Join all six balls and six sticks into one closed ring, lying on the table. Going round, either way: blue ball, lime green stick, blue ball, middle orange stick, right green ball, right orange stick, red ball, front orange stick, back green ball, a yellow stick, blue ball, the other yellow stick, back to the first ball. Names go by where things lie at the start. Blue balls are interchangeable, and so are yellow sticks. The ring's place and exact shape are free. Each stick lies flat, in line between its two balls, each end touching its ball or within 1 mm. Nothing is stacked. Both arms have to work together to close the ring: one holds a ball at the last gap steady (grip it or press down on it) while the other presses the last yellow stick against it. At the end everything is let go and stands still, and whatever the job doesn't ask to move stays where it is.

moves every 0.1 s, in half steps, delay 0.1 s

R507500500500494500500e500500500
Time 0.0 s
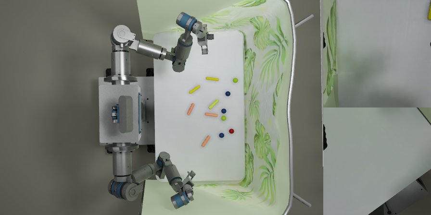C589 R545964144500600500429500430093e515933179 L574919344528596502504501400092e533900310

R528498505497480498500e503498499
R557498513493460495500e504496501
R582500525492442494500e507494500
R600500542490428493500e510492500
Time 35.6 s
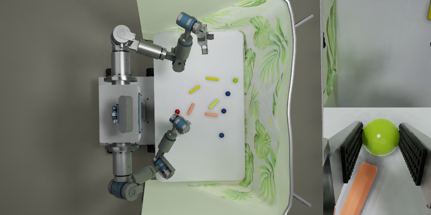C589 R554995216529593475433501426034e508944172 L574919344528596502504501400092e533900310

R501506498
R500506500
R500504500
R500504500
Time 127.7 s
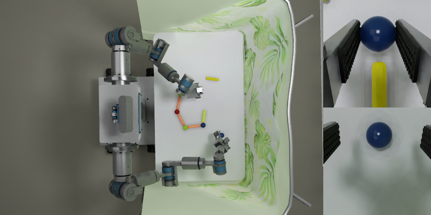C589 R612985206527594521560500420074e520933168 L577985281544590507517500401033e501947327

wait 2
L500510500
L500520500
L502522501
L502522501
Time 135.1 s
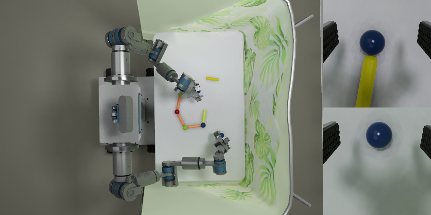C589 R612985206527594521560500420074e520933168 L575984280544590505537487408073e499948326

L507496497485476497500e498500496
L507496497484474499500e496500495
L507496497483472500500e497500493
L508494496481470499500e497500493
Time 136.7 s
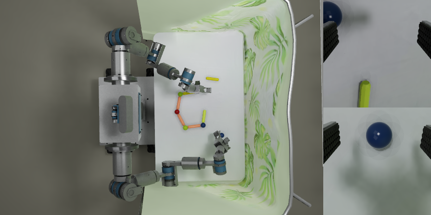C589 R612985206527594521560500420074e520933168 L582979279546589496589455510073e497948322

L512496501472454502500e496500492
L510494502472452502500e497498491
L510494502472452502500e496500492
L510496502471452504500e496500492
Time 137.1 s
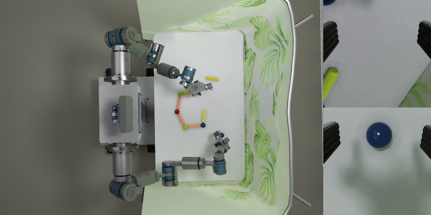C589 R612985206527594521560500420074e520933168 L585978279547588493578462550073e496948320

L512496504471452504500e496500492
L512496504471450504500e496500492
L511496505471450504500e495500494
L511498505471450504500e493500493
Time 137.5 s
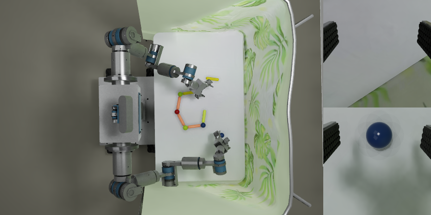C589 R612985206527594521560500420074e520933168 L587977280547588491554479582073e495948319

L511498505468450504500e493500493
L510498507468450504500e493500493
L510498507469448506500e496500492
L510498507469448506500e497498491
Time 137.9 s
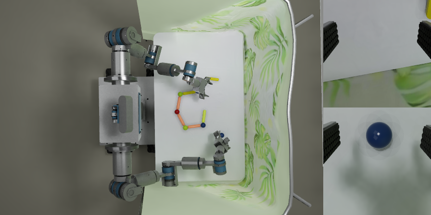C589 R612985206527594521560500420074e520933168 L589976281548587489517503598073e494948317

L511498508469450506500e496498492
L510500510468450507500e496498492
L510500510468448507500e496498492
L509500508469448506500e495500494
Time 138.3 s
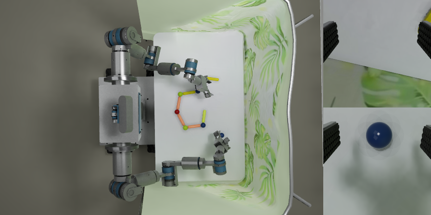C589 R612985206527594521560500420074e520933168 L592976283549586487478526594073e493948316

L509500508469450506500e495500494
L509502511470452508500e496498492
L509502511470450508500e497498491
L508502510471450507500e495500494
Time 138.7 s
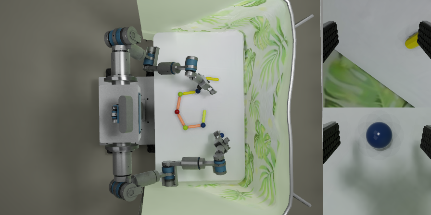C589 R612985206527594521560500420074e520933168 L594976285550586486444544570073e492948314

L506504512471452507500e495500494
L508504513470452508500e495500494
L508504513470452508500e496498492
L506504512471454507500e495500494
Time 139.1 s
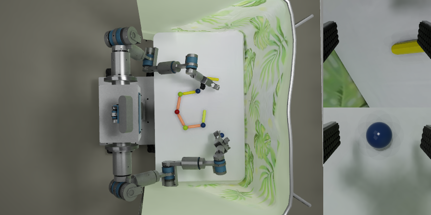C589 R612985206527594521560500420074e520933168 L596976288550585485421552534073e491947313

L506504512471454507500e493500495
L505506513473454508500e496498495
L505506513473456508500e497498493
L504506512473458508500e497498493
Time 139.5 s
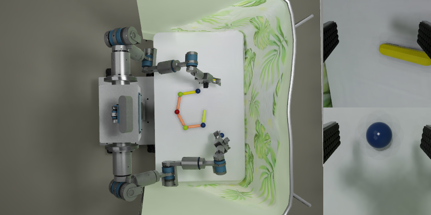C589 R612985206527594521560500420074e520933168 L597977291551585485414550493073e490947312

L504506512474458509500e497498493
L505506513475458507500e497498493
L504506512475460507500e496500495
L504508512475460507500e496500495
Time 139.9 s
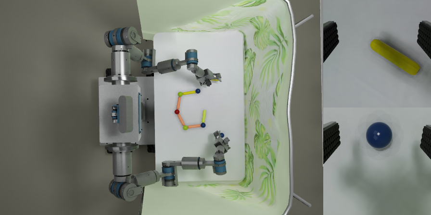C589 R612985206527594521560500420074e520933168 L598978293551585484419540458073e490947311

L504506512478462507500e496500495
L502506511478464507500e496500495
L502508511478466507500e496500495
L502508511481466506500e496500495
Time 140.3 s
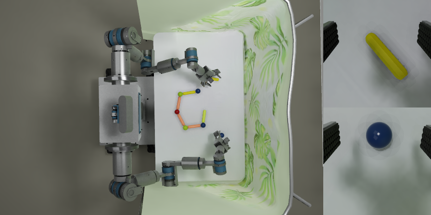C589 R612985206527594521560500420074e520933168 L599980296551584484433527431074e489947310

L502506511481468506500e498500496
L502506511481470506500e498500496
L500508510482470505500e495500497
L500508507485474504500e495500497
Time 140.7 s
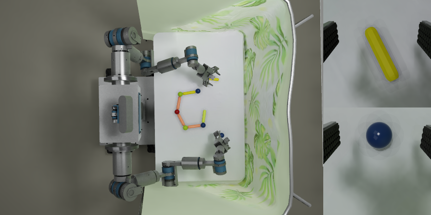C589 R612985206527594521560500420074e520933168 L599981298551584484451514414074e488947309

L500508510487476505500e498498496
L502506508487476505500e499498497
L500504507487478505500e499500497
L500504507488480504500e497500498
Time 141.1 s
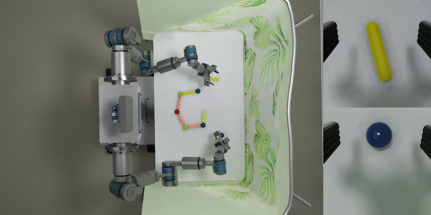C589 R612985206527594521560500420074e520933168 L600982300551585484467503406074e488947309

L501504506489482502500e497500498
L499506504491486503500e497500498
L499504504493488503500e499498497
L501502503493490503500e499500497
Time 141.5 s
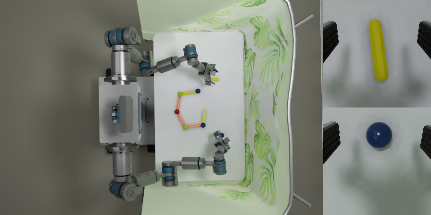C589 R612985206527594521560500420074e520933168 L600983301551584484477496403074e487947308

L501502503494492501500e500500500
L499502502497494501500e498500499
L499502502e500500500
Le501500498
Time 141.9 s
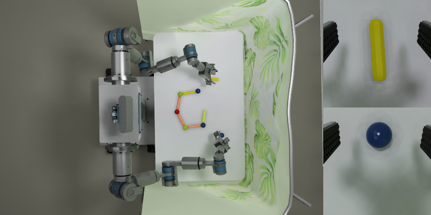C589 R612985206527594521560500420074e520933168 L600983301551584484482493402074e487947308

hold
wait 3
L494512498499498502461
L488522499499498502461
L486526500500498500472
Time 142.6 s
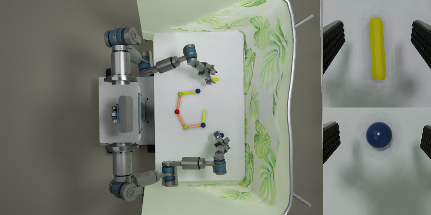C589 R612985206527594521560500420074e520933168 L599985301551585485483493402044e486947308

L487524501500500500492
L490526500
L494528501
L496528499
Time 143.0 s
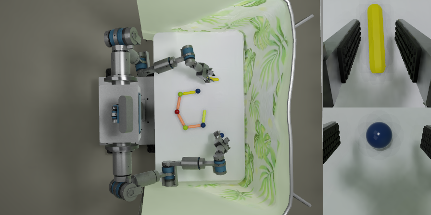C589 R612985206527594521560500420074e520933168 L597990301551584484483492402034e482948307

L497518501e489500492
L497516501e491498492
L498520499
L500518500
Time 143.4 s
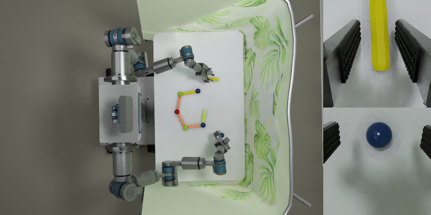C589 R612985206527594521560500420074e520933168 L596994302551585485483492402034e480949307

L500512500
L500506500500500500477
L500502500500500500477
L500500500500500500485
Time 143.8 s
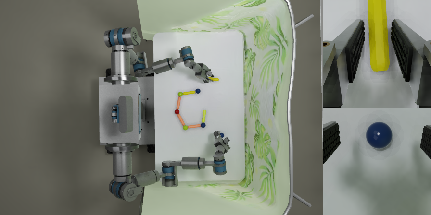C589 R612985206527594521560500420074e520933168 L596996301551584484483492402018e479949307

L500500500500500500493
L500500500500500500493
L500500500500500500493
L500480500
L500456500
L500442500
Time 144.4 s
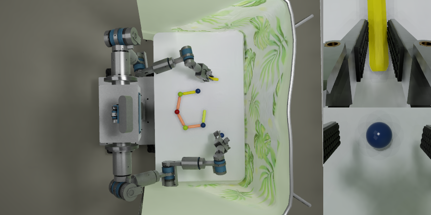C589 R612985206527594521560500420074e520933168 L596992302551585485483492402018e480948307

L500438500
L502464501
L503490499
hold
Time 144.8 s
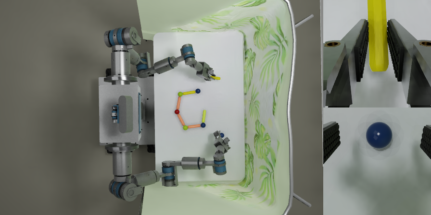C589 R612985206527594521560500420074e520933168 L597984302551584485483493402018e484947306

hold
hold
L499498487500506500490e502500504
L501496452500524500490e513502514
L497496413501548498504e527504528
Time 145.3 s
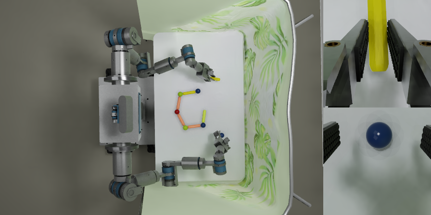C589 R612985206527594521560500420074e520933168 L596984297550585480475492403018e486947308

L484496389501566498500e536504542
L466498384501578498500e545502551
L450500397500580500490e549498556
L441502417499576502490e547496555
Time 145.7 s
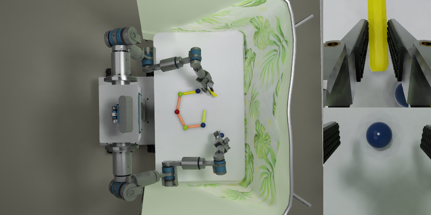C589 R612985206527594521560500420074e520933168 L591984275536584460433494426018e492947315

L441502442499566502504e541494550
L450502467499550502500e530494541
L469502486497528501500e517496524
L489500495498510499500e505500511
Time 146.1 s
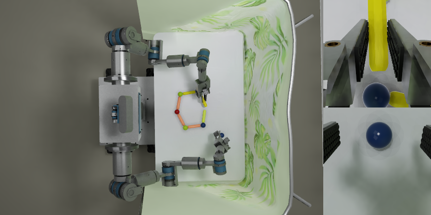C589 R612985206527594521560500420074e520933168 L579984264515584447408492462018e500946324

L498500499500502500490
hold
L500500500500500500504
hold
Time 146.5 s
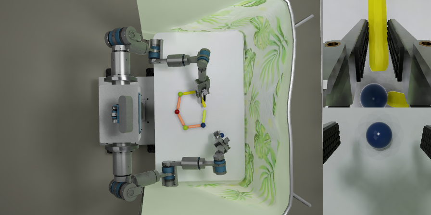C589 R612985206527594521560500420074e520933168 L579984264514584447407492463018e500946325

hold
L502510501
L503520502
L502522504500498500500
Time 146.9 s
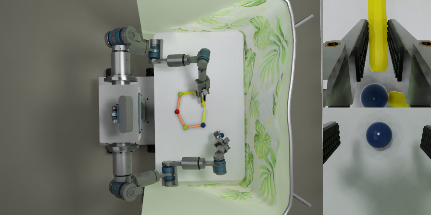C589 R612985206527594521560500420074e520933168 L579986264514584447407492463018e500947325

L501520503
L502518501
L502516501
L502514501500498500500
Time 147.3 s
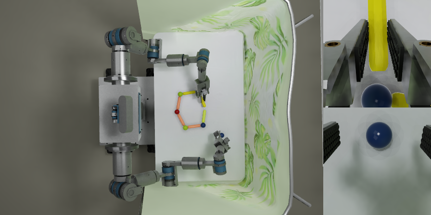C589 R612985206527594521560500420074e520933168 L580990264514584447408492463018e498948326

L502514501500498500490
L502512501500498500504
L500508500
L499508502
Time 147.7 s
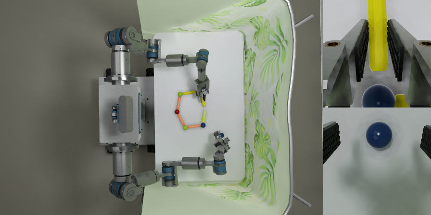C589 R612985206527594521560500420074e520933168 L580992265515584447408492461018e497948326

L500510500
L500510500
L500508500500500500490
L500506500500500500504
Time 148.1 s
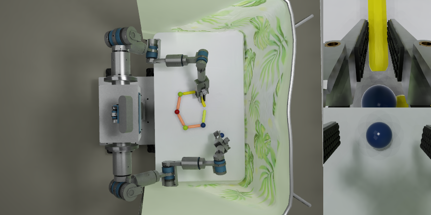C589 R612985206527594521560500420074e520933168 L580994265515584447408492461018e496948326

L500506500
L500506500
L500504500
L499502502
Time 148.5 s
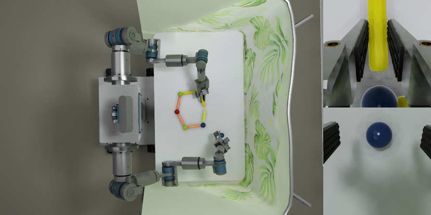C589 R612985206527594521560500420074e520933168 L580995265515584447408492461018e496949326

L498502506500500500490
L498502506500500500504
L498502503
L498500503
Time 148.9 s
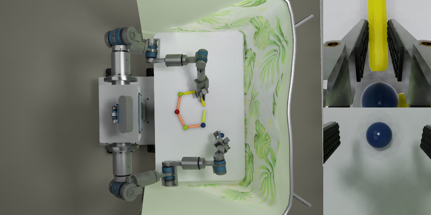C589 R612985206527594521560500420074e520933168 L579995265515584448408492461018e496949327

L498500503
L498500506
L497502505
L498502503
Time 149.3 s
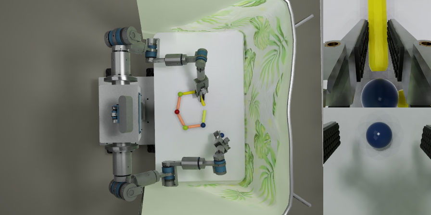C589 R612985206527594521560500420074e520933168 L579995266515584448408492461018e495949327

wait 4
L499500502
L498500503
L499500504
L499500504
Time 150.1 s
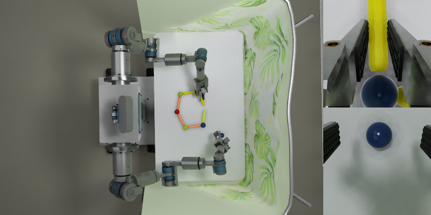C589 R612985206527594521560500420074e520933168 L579996267515584447408492461018e495949328

hold
hold
hold
L499500502500500500490
L499500502500500500504
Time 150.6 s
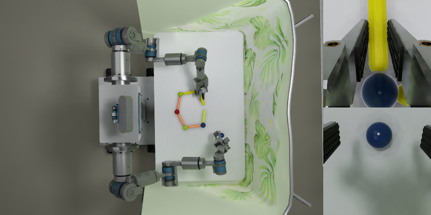C589 R612985206527594521560500420074e520933168 L579996267515584447408492461018e495950328

L499500502
L499500502
hold
hold
hold
hold
hold
L499500502
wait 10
R502512504500500500475
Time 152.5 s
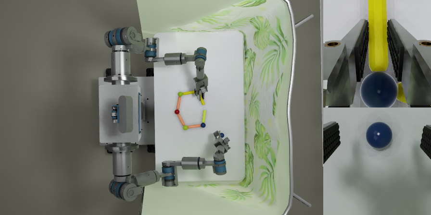C589 R612985206527594521560500420074e520933168 L578996268515584448408492461018e495950328

R504524505500502500475
R504528505500500500484
R502528504
R501528503
